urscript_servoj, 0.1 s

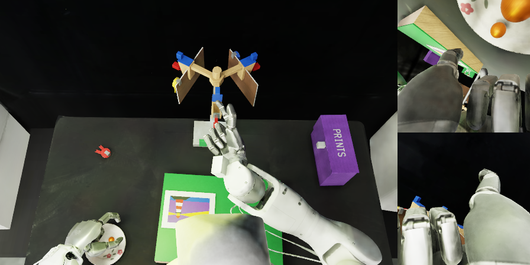R joints 54 -27 33 107 33 -42 31, 544 3 389, 64 43 63, -57 -28 77, 93, tips -62 -45 199, -60 -153 199, -22 -77 99, -1 -79 92, 17 -86 81. L joints -35 -29 117 110 -128 16 29, 276 316 62, 18 -62 -76, 96 26 2, 48, tips -50 70 198, -49 128 199, -20 76 100, 0 78 94, 19 84 83. Camera 49 44 1232, 45 1 -90, 2 -100 -1
servoj([0.9338, -0.4674, 0.5677, 1.8650, 0.5761, -0.7330, 0.5474]) # right
rq_move(6) # right
set_thumb([-0.062, -0.045, 0.199]) # right
set_index([-0.060, -0.153, 0.199]) # right
set_middle([-0.022, -0.077, 0.099]) # right
set_ring([-0.001, -0.079, 0.092]) # right
set_little([0.017, -0.086, 0.081]) # right
servoj([-0.6025, -0.5043, 2.0462, 1.9127, -2.2373, 0.2753, 0.5021]) # left
rq_move(126) # left
set_thumb([-0.050, 0.070, 0.198]) # left
set_index([-0.049, 0.128, 0.199]) # left
set_middle([-0.020, 0.076, 0.100]) # left
set_ring([0.000, 0.078, 0.094]) # left
set_little([0.019, 0.084, 0.083]) # left

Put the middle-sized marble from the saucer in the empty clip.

rq_move(1) # right
set_thumb([-0.062, -0.046, 0.200]) # right
set_index([-0.060, -0.152, 0.199]) # right
servoj([-0.6241, -0.4848, 2.0769, 1.9144, -2.3231, 0.2667, 0.5271]) # left
rq_move(123) # left
set_thumb([-0.050, 0.071, 0.198]) # left
set_index([-0.048, 0.127, 0.199]) # left
